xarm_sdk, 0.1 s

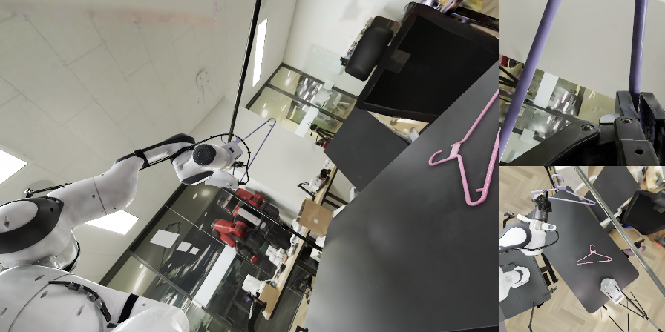R 633 196 618, 71 71 -2, -24 27 93, 6. Camera 24 -481 378, 68 71 19, 47 -23 -85
arm.set_servo_cartesian([632.9, 195.7, 617.7, 91.4, 21.3, 135.4])
arm.set_gripper_position(63)

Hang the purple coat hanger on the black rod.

arm.set_servo_cartesian([634.0, 197.0, 622.5, 89.6, 21.7, 134.7])
arm.set_gripper_position(0)
